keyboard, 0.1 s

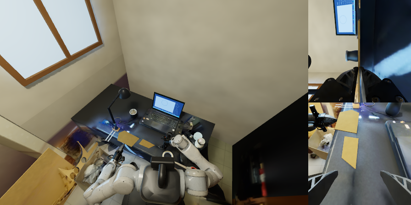R 83 1137 446, -63 73 27, 40 1 92, 80. L -291 1238 459, 38 0 93, 0 100 -1, 3. Camera 1240, 1 77 64, 100 -2 0

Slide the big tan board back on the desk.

L> a4 r2 s9 z24
